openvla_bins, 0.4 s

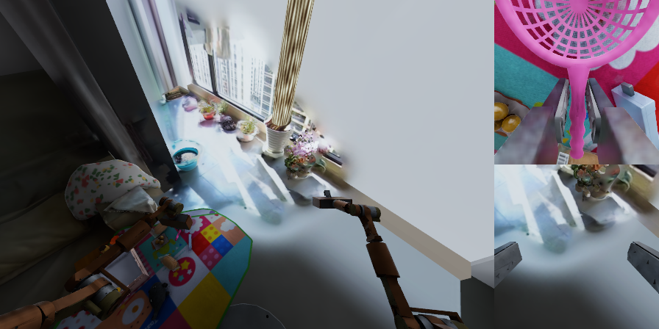R 415 193 939, -2 5 100, 100 0 2, 84. L -374 366 949, -2 71 71, 99 13 -11, 11. Base. Camera 995, 2 -70 -71

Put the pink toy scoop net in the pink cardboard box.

128 128 128 128 128 128 254 93 111 67 128 133 132 20 128 128 128
